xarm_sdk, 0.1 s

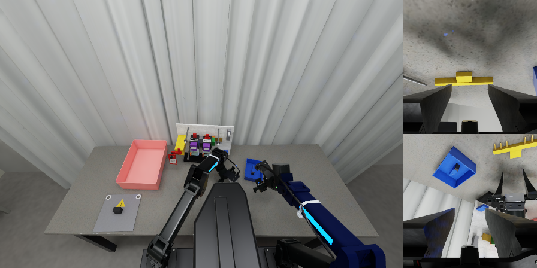R 310 -223 243, 62 9 -78, -36 91 -19, 44. L 373 -91 49, -42 -46 -78, 70 -71 4, 54. Camera -105 74 996, 70 1 -72, -1 -100 -1
right.set_servo_cartesian([309.7, -223.2, 242.8, -166.3, 37.0, -149.9])
right.set_gripper_position(448)
left.set_servo_cartesian([372.7, -90.9, 48.9, 177.0, 38.2, 42.6])
left.set_gripper_position(550)

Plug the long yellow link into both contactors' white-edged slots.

right.set_gripper_position(459)
left.set_servo_cartesian([361.9, -90.0, 45.0, 179.5, 40.1, 43.3])
left.set_gripper_position(561)
